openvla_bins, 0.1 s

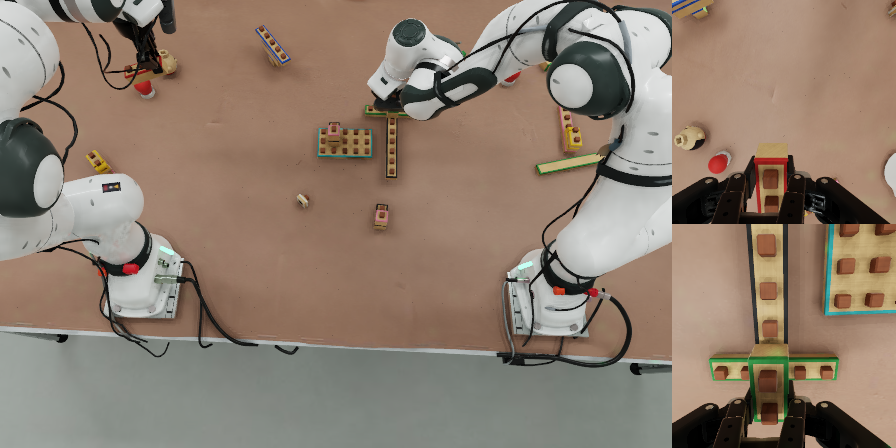R 167 -360 1290, 2 15 99, -100 -4 2, 32. L -427 -381 1045, 0 36 93, 20 91 -35, 32. Camera 1138, -1 -36 -93

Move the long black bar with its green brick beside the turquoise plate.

128 128 128 128 128 128 0 128 128 128 128 128 128 1
